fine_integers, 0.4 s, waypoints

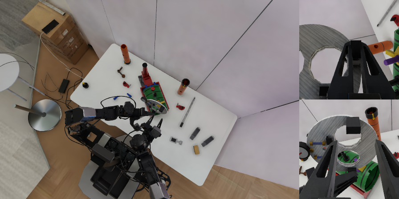R 306 -117 421, 98 5 -19, -1 -95 -30, 45. L 331 -71 295, 49 -79 -36, -20 31 -93, 12. Camera 165 -159 1323, 22 14 -97, 53 -85 0
30560,-11694,42096,-22412,2911,-18326,4488,33085,-7123,29543,-6584,22766,-15572,1188

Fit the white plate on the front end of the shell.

30562,-11669,42119,-22412,2911,-18326,4586,32725,-7406,29975,-6513,22646,-15727,0
